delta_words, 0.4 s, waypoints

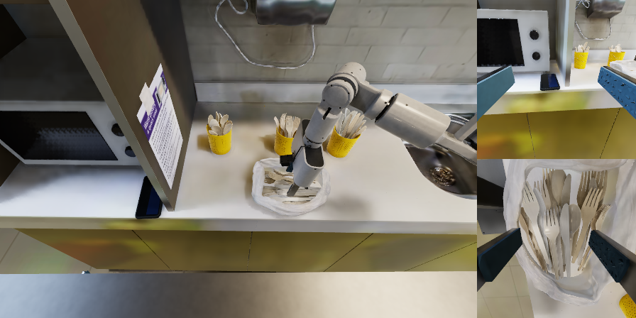R 160 588 380, -11 99 1, 9 0 100, 78. L -282 546 97, 8 -1 100, 100 0 -8, 94. Base. Head 0 52. Camera 681, 0 78 62, 100 0 0

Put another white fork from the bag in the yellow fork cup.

R right 3 down 7 away 9 tipnear 1 cw 1 tipleft 1 close 17 L right 0 tipaway 0 B500500500
